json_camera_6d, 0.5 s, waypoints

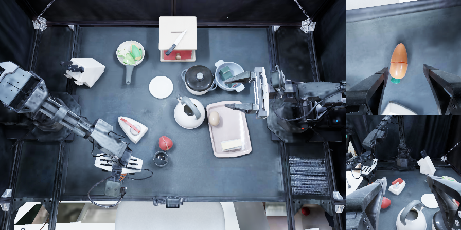R 164 -64 812, -100 -1 1, 1 -97 26, 64. L -191 195 978, -16 45 88, -98 -16 -10, 57. Camera 1058, 0 -28 -96
{"right": {"position": [0.164, -0.064, 0.812], "rotation": [-0.004, -0.256, -0.967, 0.007, -0.967, 0.256], "gripper": 0.064}, "left": {"position": [-0.191, 0.195, 0.978], "rotation": [-0.097, 0.880, -0.465, -0.982, -0.160, -0.099], "gripper": 0.057}}

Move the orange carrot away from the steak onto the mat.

{"right": {"position": [0.164, -0.064, 0.811], "rotation": [-0.003, -0.257, -0.966, 0.007, -0.966, 0.257], "gripper": 0.064}, "left": {"position": [-0.182, 0.176, 0.928], "rotation": [-0.082, 0.880, -0.467, -0.986, -0.140, -0.092], "gripper": 0.064}}
